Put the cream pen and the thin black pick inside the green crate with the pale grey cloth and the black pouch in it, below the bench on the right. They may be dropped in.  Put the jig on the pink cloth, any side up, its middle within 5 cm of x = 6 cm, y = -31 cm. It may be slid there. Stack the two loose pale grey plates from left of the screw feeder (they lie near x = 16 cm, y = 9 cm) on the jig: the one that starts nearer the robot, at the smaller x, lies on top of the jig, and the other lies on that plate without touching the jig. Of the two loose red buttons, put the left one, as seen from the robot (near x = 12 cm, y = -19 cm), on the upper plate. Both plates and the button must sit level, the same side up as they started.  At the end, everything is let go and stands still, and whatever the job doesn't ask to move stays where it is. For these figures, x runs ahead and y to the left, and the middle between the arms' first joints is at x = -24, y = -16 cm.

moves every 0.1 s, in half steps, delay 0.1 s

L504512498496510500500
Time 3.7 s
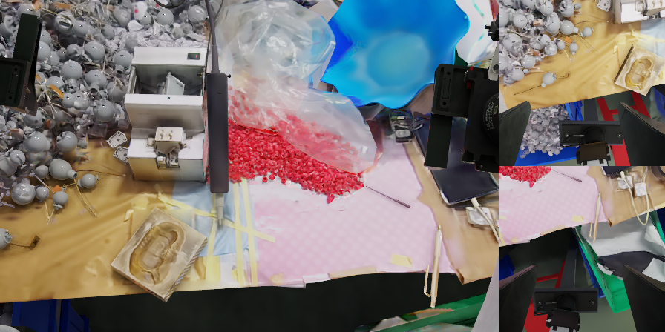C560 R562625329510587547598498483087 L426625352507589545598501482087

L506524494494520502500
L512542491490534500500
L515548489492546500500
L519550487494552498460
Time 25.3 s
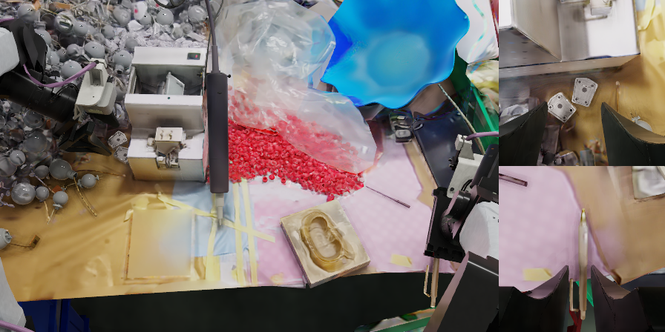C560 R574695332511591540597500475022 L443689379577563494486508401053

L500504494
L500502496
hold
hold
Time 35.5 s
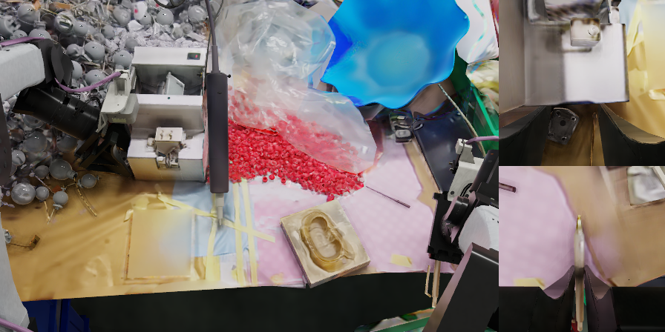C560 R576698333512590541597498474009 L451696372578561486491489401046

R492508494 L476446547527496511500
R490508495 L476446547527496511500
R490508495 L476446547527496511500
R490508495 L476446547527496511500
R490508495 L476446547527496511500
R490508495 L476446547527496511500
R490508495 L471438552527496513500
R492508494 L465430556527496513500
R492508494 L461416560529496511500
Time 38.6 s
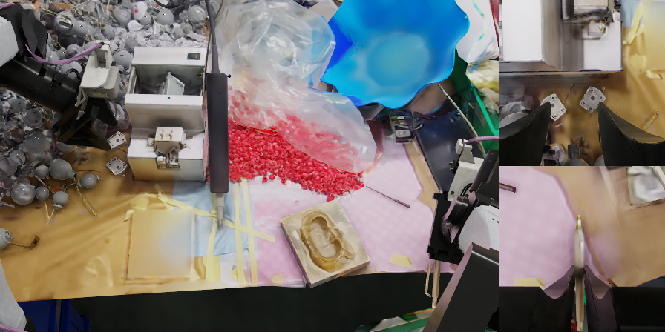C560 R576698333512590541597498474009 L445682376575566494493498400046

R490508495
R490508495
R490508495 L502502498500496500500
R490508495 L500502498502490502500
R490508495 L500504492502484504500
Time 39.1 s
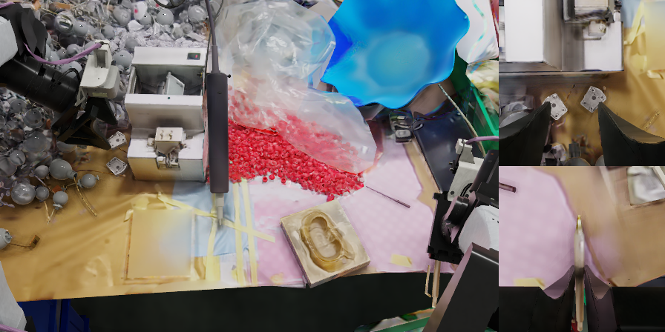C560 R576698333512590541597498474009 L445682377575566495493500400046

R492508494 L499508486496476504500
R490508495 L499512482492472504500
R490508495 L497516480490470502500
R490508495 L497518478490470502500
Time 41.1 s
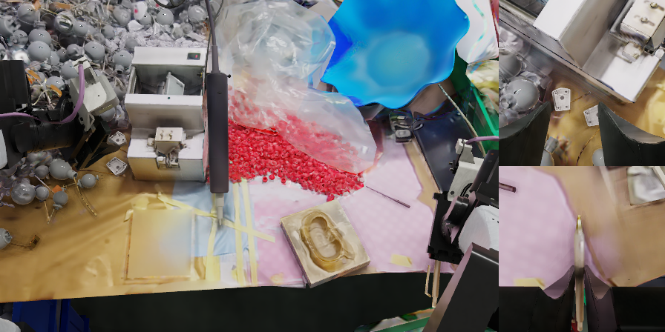C560 R576698333512590541597498474009 L445681376567553552552518416046

R490508495 L489528487491472486500
R490508495 L489530487491472486500
R492508494 L487532487489472485500
R490508495 L487534487489474485500
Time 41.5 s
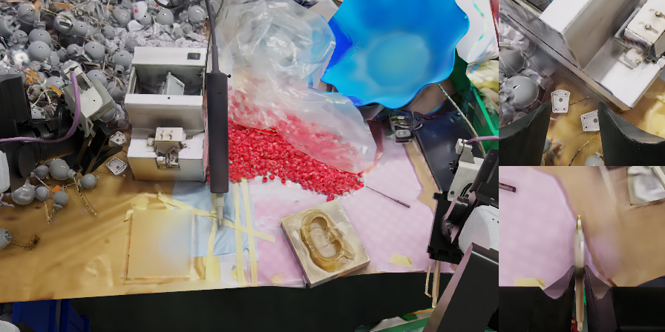C560 R576698333512590541597498474009 L445681376565547560559517421046

R490508495 L489536485489474485500
R490508495 L489538485487478487500
R490508495 L489542485483480489500
R492508494 L487542489484484493500
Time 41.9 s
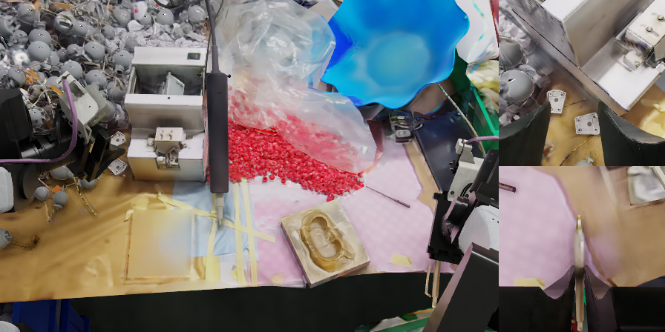C560 R576698333512590541597498474009 L446683375564540566567514427046

R492508494 L488546491482486495500
R490508495 L486546491484486497500
R490508495 L488544491484488499500
R490508495 L486542491486488501500
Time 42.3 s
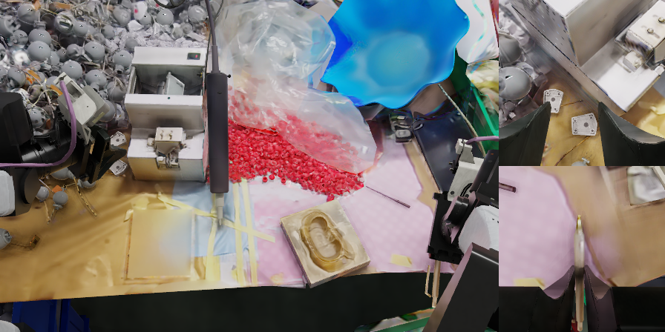C560 R576698333512590541597498474009 L446683375564539566569510428046

R490508495 L486540493486490501500
R490508495 L486540491486490501500
R490508495 L486540491486490501500
R490508495 L490534493488492501500
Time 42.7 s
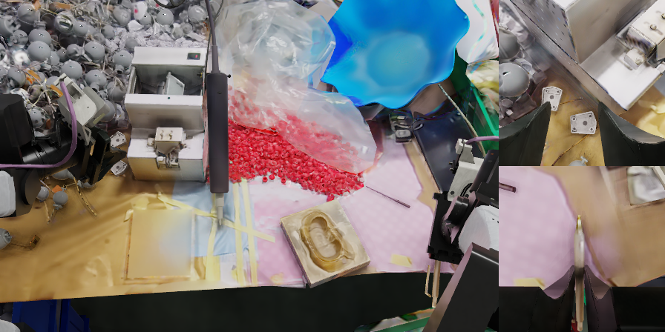C560 R576698333512590541597498474009 L445685374563541566570509429046

R492508494 L492518498494494500500
R492508494 L494508500
R490508495
R490508495
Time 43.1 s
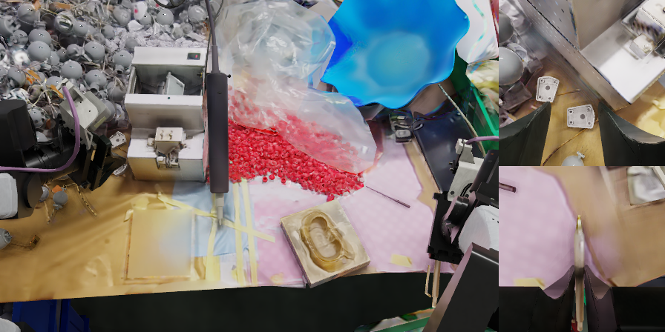C560 R576698333512590541597498474009 L445688374561543566572506430046

R490508495
R492508494
R490508495
R490508495
R490508495
R490508495
R490508495 L500510500496498500500
R490508495 L500522498492494498500
R490508495 L500530498490494498500
R490508495 L500532496488494499500
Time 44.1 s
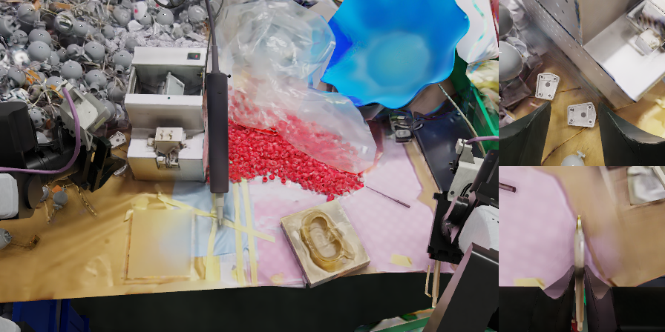C560 R576698333512590541597498474009 L444690374560544567572505431046

R490508495 L502528496490496498500
R492508494 L504524496492496500500
R492508494 L504520496492498500500
R490508495 L504520496492498500500
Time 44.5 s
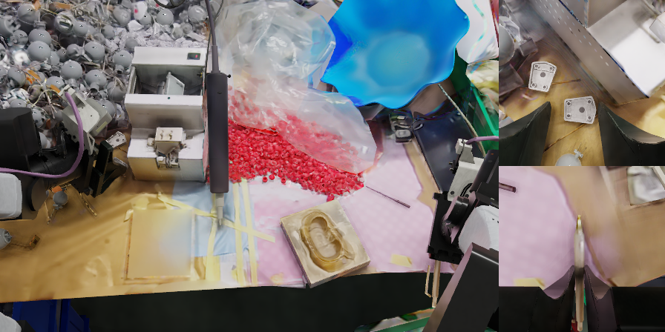C560 R576698333512590542597498474009 L443695373558548566575500434046

R490508495 L504512498
R490508495 L506512498
R492508494 L506518496494500500500
R490508495 L506518496492500500500
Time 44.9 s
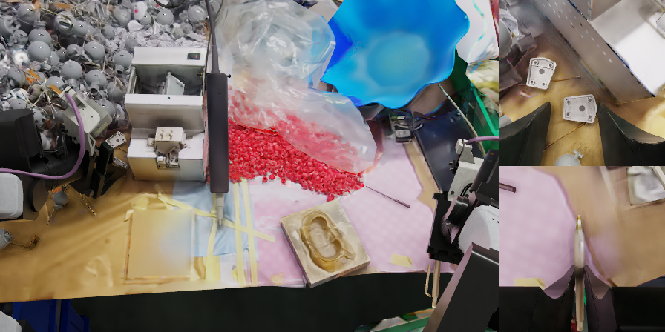C560 R576698333512590542597499474009 L443696373558548566575499434046

R490508495 L506518494492500500500
R490508495 L506516494492500500500
R490508495 L506516494492500500500
R492508494 L504512494494500500500
R490508495 L504508496
R490508495 L504510496496500502495
R490508495 L506510496496500502495
R490508495 L506510496494500502494
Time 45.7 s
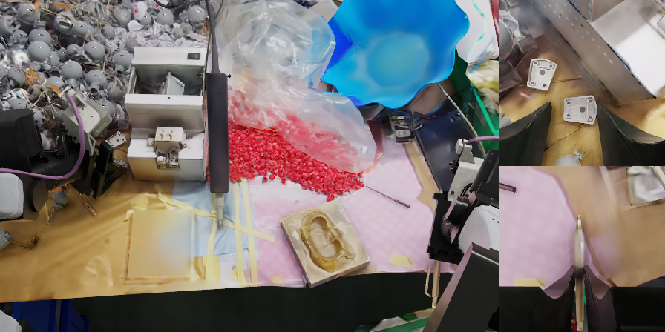C560 R576698333512590542597499474009 L443696373558548566575499434044

R492508494 L504510496494500502494
R490508495 L504510496496500502494
R490508495 L504510496496500502494
R490508495 L506510496494500502494
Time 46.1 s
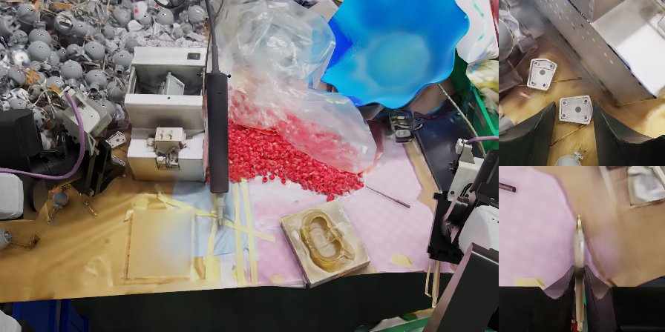C560 R576698333512590542597499474009 L443696373558548566575499434037

R492508494 L504508496496502500494
R490508495 L506508496496502500494
R490508495 L506508496496502500494
R490508495 L504508496496500502495
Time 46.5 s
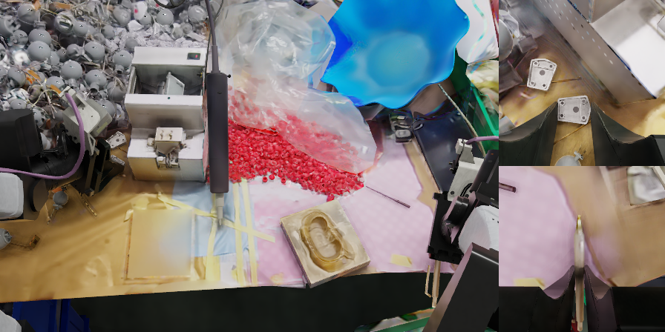C560 R576698333512590542597499474009 L443696373558548566575499434031

R490508495 L504508496496500502495
R490508495 L504508496496500500507
R490508495 L506508496
R492508494 L506508496
R490508495 L506508496
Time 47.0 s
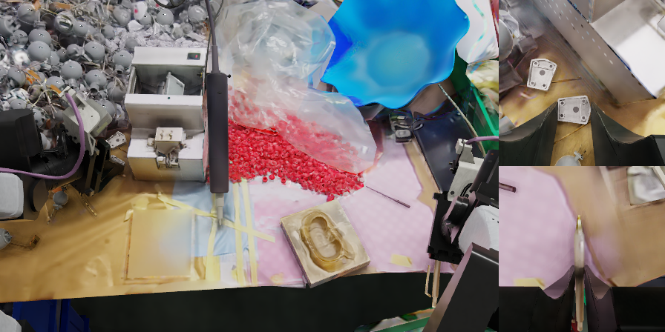C560 R576698333512590542597499474009 L443696373558548566575499434031

R490508495 L506508496
R490508495 L506508496
R490508495 L506508496
R490508495 L506508496
R489492487 L504490498498502500500
R487474477 L504472500502502502500
R484456461 L500442502510500504500
R488438455 L498416506520498503500
R496428454510500496500 L496408504526492503500
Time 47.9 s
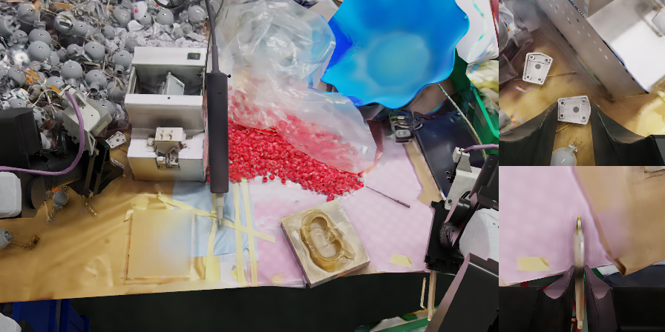C560 R572696326509593536596501474009 L443694372557551565576498435031

R498430450512500493500 L498418490524488503500
R509450439510508494500 L501448470514482501500
R519464433508516494500 L498462464508478500500
R518476453508514494500 L497472476506482500500
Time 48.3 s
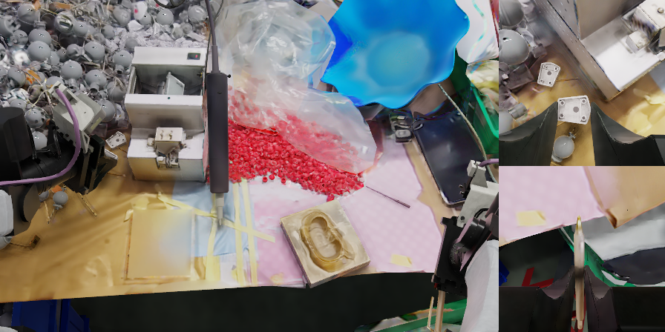C560 R572688315511592537595501469009 L443685369552546572580505440031

R526490457506518496500 L499478474506480498500
R534502452506526496500 L504482464506480498500
R543518444504534496500 L522486453506486498500
R548526450506536494500 L534484454508490496500
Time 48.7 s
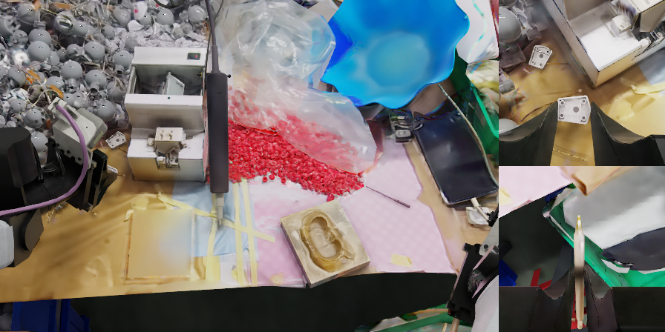C560 R576689306516593534590501456009 L444685362546546576584505446031

R536516468506526494500 L524488469506492496500
R545514474504528496500 L537490472504502496500
R559516477502530496500 L551488473504512496500
R549514482502526496500 L547488478506512498500
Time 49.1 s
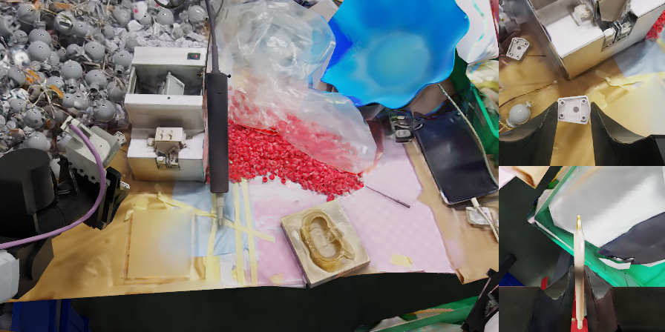C560 R582693300522592533582501443009 L449685356545546577585505447031

R547506482500524496500 L553484479506516498500
R557498483502526494500 L563482479508522498500
R551494485500522494500 L555480483508520496500
R558490491502520492500 L559478485508522496500
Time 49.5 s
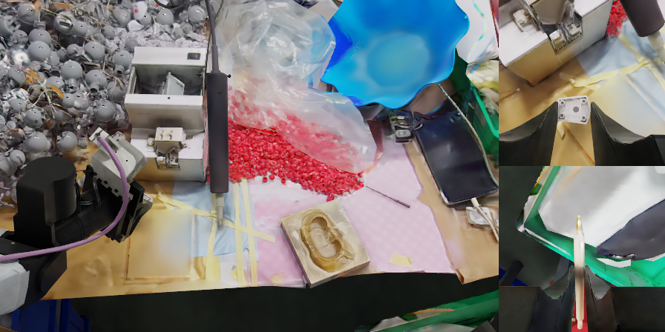C560 R589698296524593529574502433009 L459686350554547570578504438031

R568484495503520488500 L571476484508526496500
R564484497503518488500 L564474489508524496500
R558488495502516490500 L568464495508524494500
R558494495501516488500 L580454498512526491500
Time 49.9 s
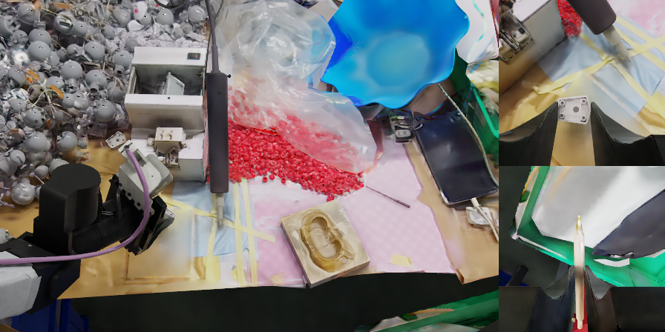C560 R594701293525593526568503426009 L469688345563549561568504427031

R554492497501514488500 L576450502512524491500
R550494496502512490500 L580448504512522491500
R550496496502512490500 L586446506511520489500
R548494498501510488500 L580448506509518490500
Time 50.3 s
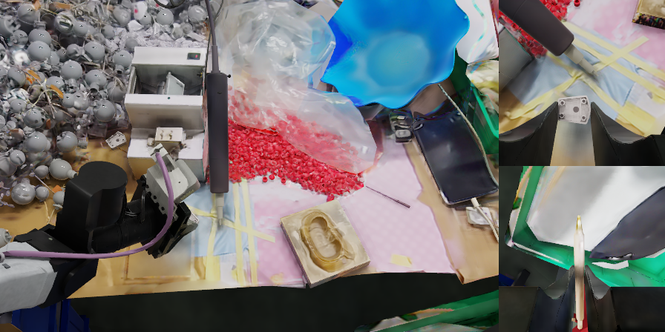C560 R598704291526593525564502423009 L480687342571549551557503418031

R542494500501510488500 L580448508509514490500
R542496500501510488500 L587444512509510490500
R538498498502510490500 L585444512509508490500
R532500496500508492500 L587444514507506488500
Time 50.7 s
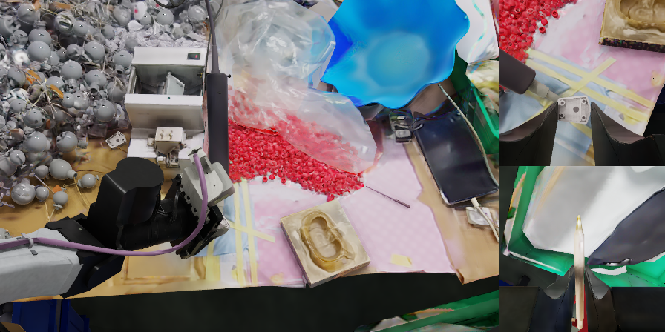C560 R601706291528593525562502421009 L492685340576549544548503413031

R530502497500508492500 L591444514507504488500
R528500497500508492500 L575448514507502488500
R524502497500508492500 L577446512507500486500
R522504495500506492500 L581448512507498486500
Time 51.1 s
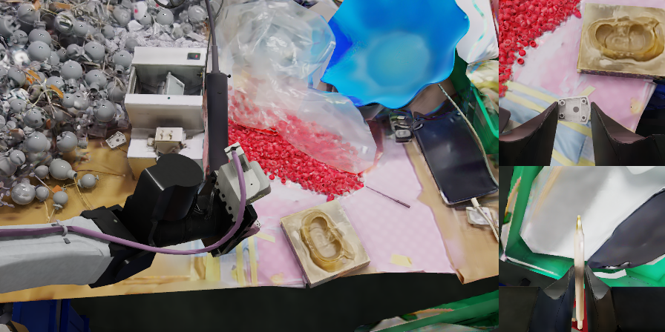C560 R603708291529592525560502420009 L504683339578548540545502411031

R518508495498506494500 L589448510505498486500
R512512491498506496500 L587450510505496486500
R510512494498506496500 L579452510505494486500
R510508494498506496500 L575454508503494488500
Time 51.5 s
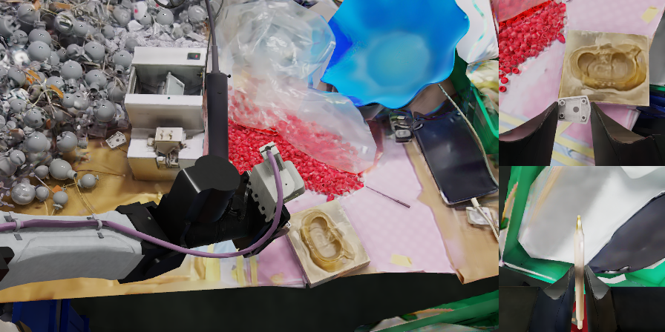C560 R604711291530592525560502420009 L515681338579547539544501410031

R510502494498506496500 L569458509503494488500
R510498494498506496500 L564462507503494488500
R512494495498506494500 L556472503504496490500
R512494495498506494500 L554474503504496490500
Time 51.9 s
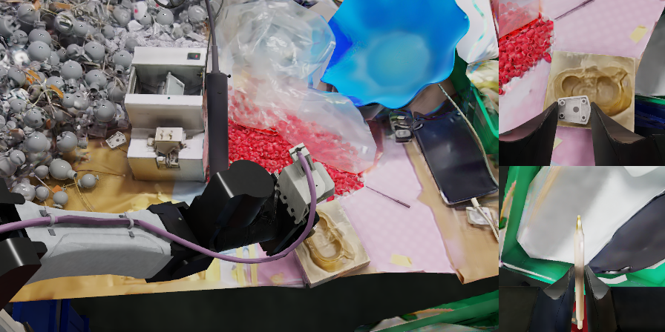C560 R604712290530592524560502420009 L524681337579547540545501411031

R512494495498506494500 L550474506504496490500
R512494495500504494500 L548474506503496488500
R510494496 L540476506504496490500
R506494498 L534480506502496492500
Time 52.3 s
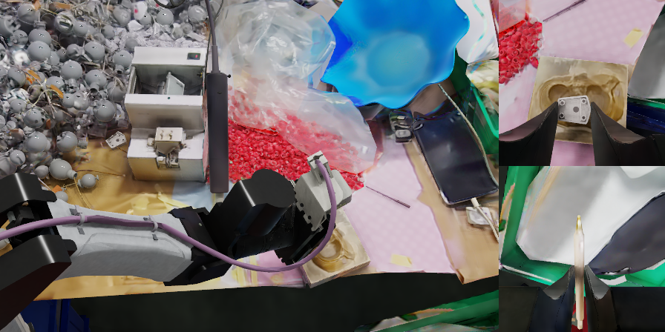C560 R605712290531592524559501419009 L528684335578549540545500411031

R504494500 L530480509502498492500
R504494500 L526480509504498492500
R504494502 L524478509504498492500
R504494502 L524476509504500490500
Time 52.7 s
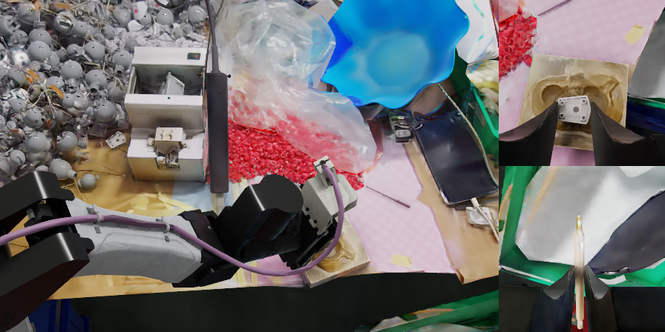C560 R605712290532592523558501419009 L530687335576551540546500411031

R504494502 L524476509504500490500
R502496502 L522472509504500490500
L522474509504500492500
L522476509504500492500
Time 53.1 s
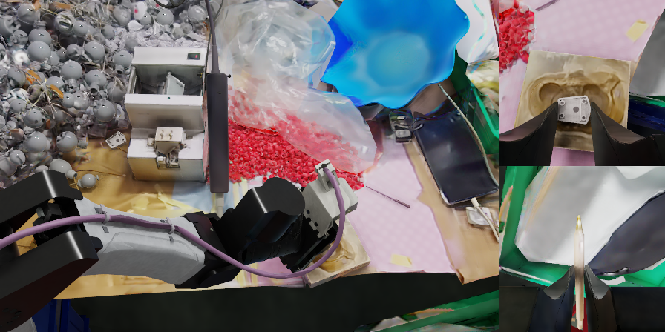C560 R605712290532592524558500419009 L530689335576552539546500411031

L522474509504500490500
L522470509504500490500
L522466509505500490500
L522466509505500490500
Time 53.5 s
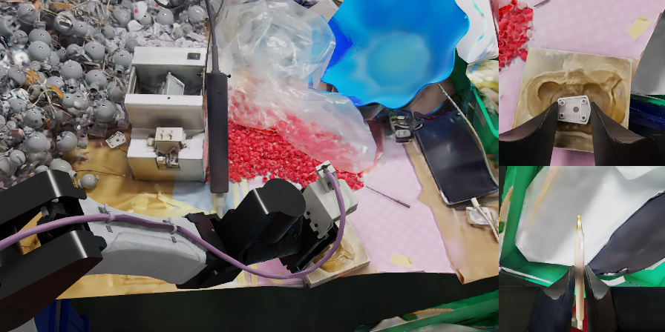C560 R605712290533591524558500419009 L530690335575553539546500411031

L522466509505500490500
L522466509505500490500
L520470509504500490500
L514478505502500494500
L506488502
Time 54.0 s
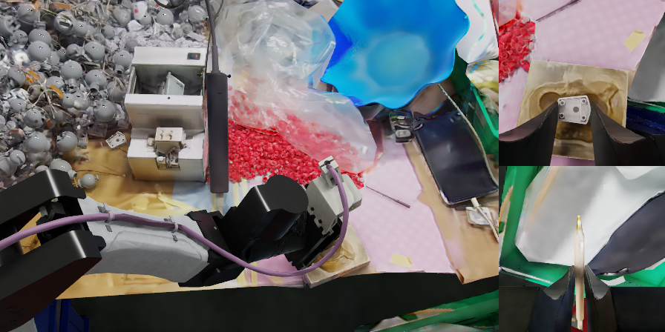C560 R605712290533591524558500419009 L532687336577549540546500411031

L502494500
hold
hold
hold
R500500500500500500522 L500506500
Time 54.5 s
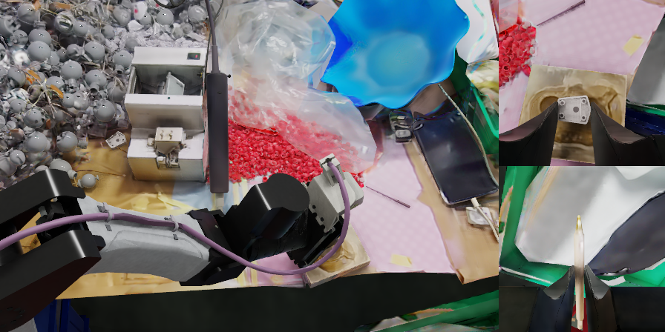C560 R605712290533591524558500419009 L533686336577549540547499411031

R500500500500500500522 L500516502
R500500500500500500514 L498526502
L494538500498500506500
R500484502500502502500 L490540496496500508500
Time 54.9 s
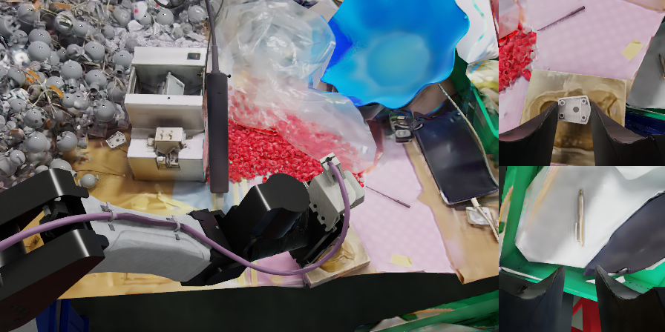C560 R605712290533591524558500419031 L534686337578547541547499411031

R498470504 L490532496496500506500
R495450516502510504500 L490524496
R498434532504516502500 L490522496
R492426548506526504495 L490522496498500504520
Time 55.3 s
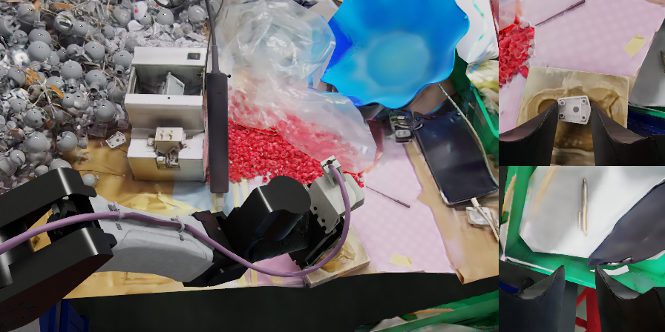C560 R601708289529593522556502417031 L534688336578548540547499411031

R483428559508532508495 L490522496498500504520
R490450547508530506494 L490520496498500506513
R486454549508536506494 L490518496
R475454553506540510500 L490514496
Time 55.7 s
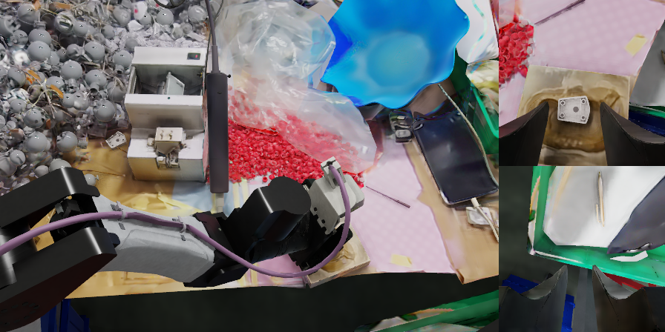C560 R597699296526594520546507411023 L534689336578548540547499412051

R482460547506532506500 L492512498
R487456555506536504500 L494482502502500498500
R479456559504540506500 L498448508505500490500
R486464551504532504500 L500448508505500490500
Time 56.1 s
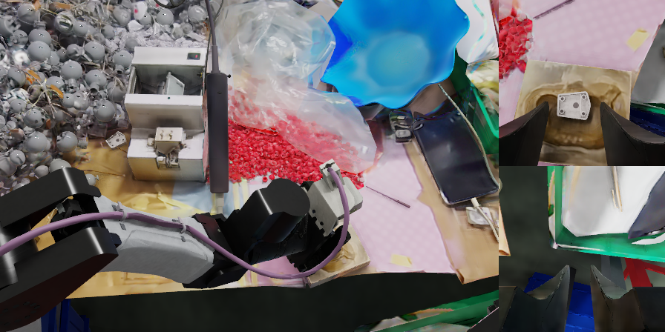C560 R591695302523596517531509405021 L533690336577550540547499412051

R497464554506532502500 L485432521507500488500
R497466556504532502500 L468422538509498488500
R493466566502532502500 L455416552511496487500
R493472570502534504500 L447422555511498489500
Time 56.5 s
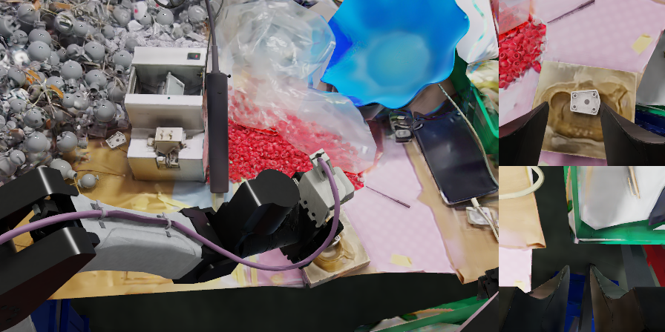C560 R588690308523596516519511403021 L530686338577548542548499412051

R494480572500534504500 L440436549510498494500
R492484575500534504500 L436446547510500498500
R492486575498534504500 L434448543510498498500
R490486573498536502500 L432446541510496496500
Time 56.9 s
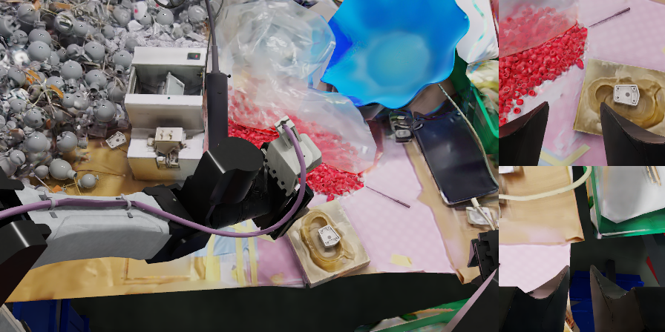C560 R584686320522597513504513401020 L518679348575546548554501416051

R490488573500536502500 L430446540508496496500
R497492552500528500500 L455452526508500496500
R496496548500526500500 L455454522508498496500
R492496548498526500500 L445454521508496498500
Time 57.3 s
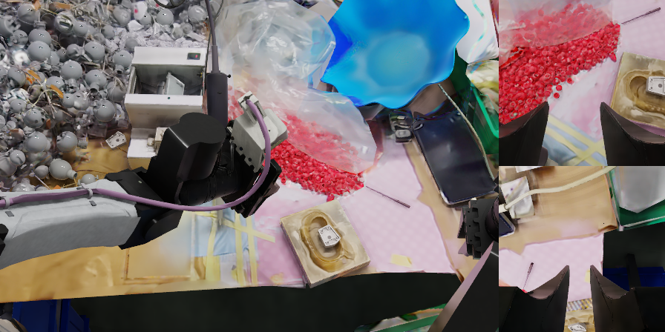C560 R582684330522597511490513401020 L508675355572546553558502419051

R487496559498526500500 L427450530508492498500
R492498544498520498500 L449452525510494496500
R494500540498520498500 L449454519510494496500
R490502541496520498500 L439460515506494498500
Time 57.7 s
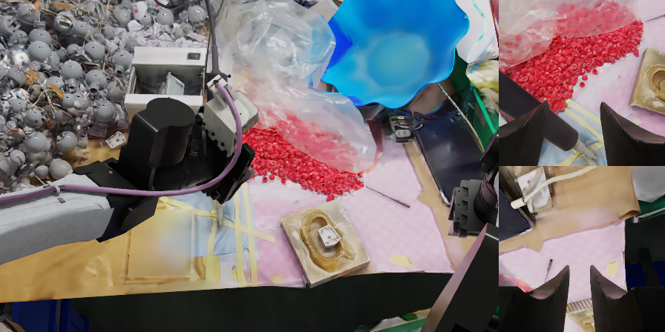C560 R579683336522597509480513403020 L498672359568546558563503423051

R486502549496522498500 L423456522508488498500
R484504549496522496500 L421450522510488496500
R486506547496522496500 L421456516510488496500
R488508543496522496500 L425460514508488498500
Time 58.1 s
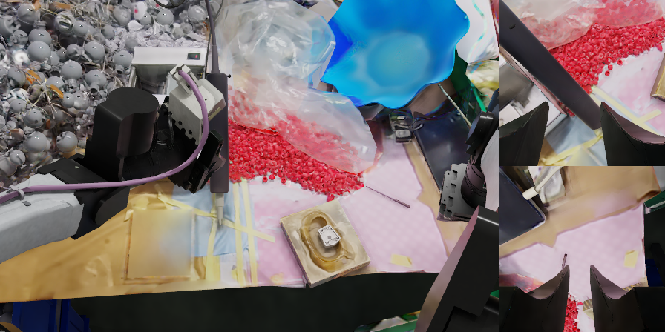C560 R576682342523597506471513405020 L485668363562546564570504429051

R488510541496520496500 L424464512508488498500
R486512539496520496500 L420466510508488500500
R488512535496516496500 L430468507508490500500
R488516533496516496500 L430472507508490500500
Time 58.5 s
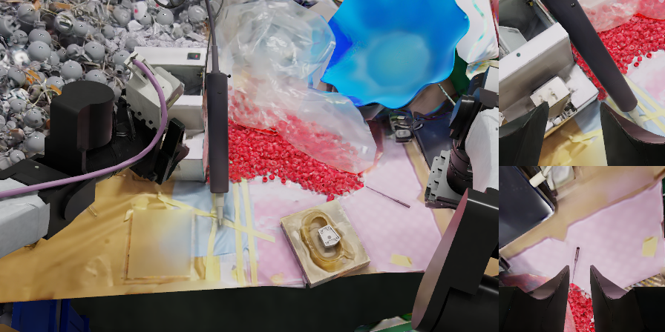C560 R573683348524597503463512408020 L471666365554546570578504437051

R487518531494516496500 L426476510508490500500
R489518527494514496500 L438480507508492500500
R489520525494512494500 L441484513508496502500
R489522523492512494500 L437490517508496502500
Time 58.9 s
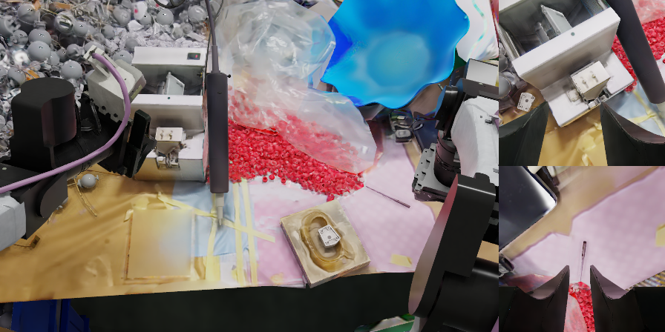C560 R570685351524597501457511411020 L459665367547545575583505445051

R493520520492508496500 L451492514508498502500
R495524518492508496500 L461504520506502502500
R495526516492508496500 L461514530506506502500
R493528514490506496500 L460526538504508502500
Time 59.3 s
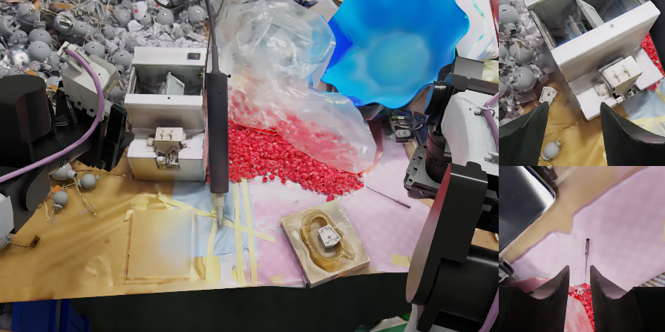C560 R569687353524597497453510413020 L450666371543545578586506449051

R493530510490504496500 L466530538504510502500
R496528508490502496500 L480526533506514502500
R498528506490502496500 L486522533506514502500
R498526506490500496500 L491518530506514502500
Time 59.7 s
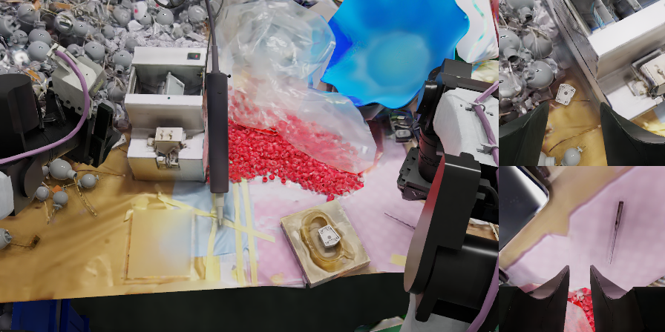C560 R567690354524597494450507413020 L443675377543547577585506448051

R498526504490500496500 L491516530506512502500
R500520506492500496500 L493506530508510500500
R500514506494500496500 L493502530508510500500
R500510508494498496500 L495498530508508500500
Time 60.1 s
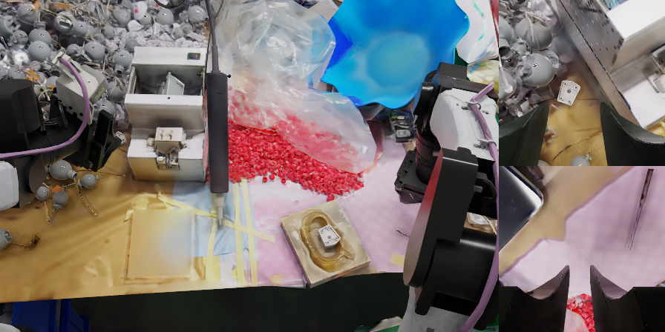C560 R567693353524597491450505414020 L442683379546549574584505445051

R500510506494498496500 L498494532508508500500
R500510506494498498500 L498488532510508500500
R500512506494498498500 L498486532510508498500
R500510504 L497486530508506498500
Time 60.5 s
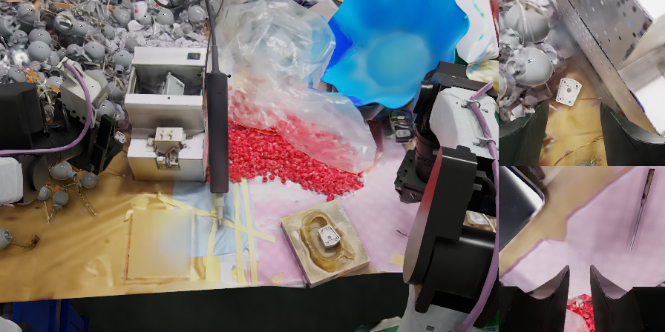C560 R567693354524597490450504414020 L442688380547551572583503444051

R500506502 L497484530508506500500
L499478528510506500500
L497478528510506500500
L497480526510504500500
